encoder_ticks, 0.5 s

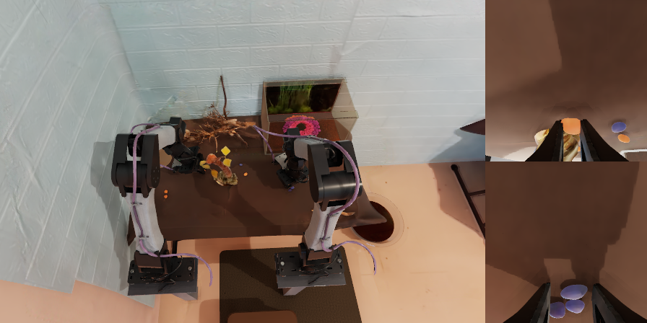R joints 4 104 55 -42 -1 -23, 286 -208 15, -2 1 -100, 45 -89 -2, 29. L joints -5 121 77 -47 28 -84, 358 116 23, -6 -47 -88, 98 -18 3, 12. Camera -166 -25 930, 52 -1 -85, -5 -100 -2
2094,3233,2679,1566,2042,1786,29,1988,3421,2921,1510,2368,1092,12

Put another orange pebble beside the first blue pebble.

2094,3233,2679,1566,2042,1786,30,1961,3448,2962,1485,2338,1112,0
